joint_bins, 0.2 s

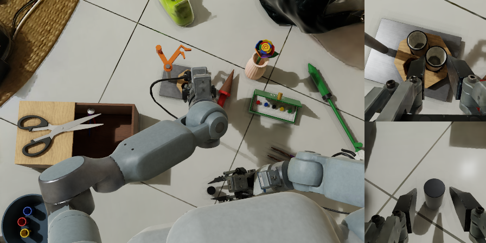R joints -56 43 -44 85 7 12 -21, 140 -38 38, -1 76 -65, 100 0 -1, 42. L joints 32 -78 52 -73 -83 10 -59, 454 -45 58, 54 -3 -84, -8 -100 -2, 24. Camera 115 53 1435, 16 -3 -99, -17 -99 0

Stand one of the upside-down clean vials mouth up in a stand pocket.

128 128 128 128 128 128 128 105 129 129 130 128 131 125 131 0
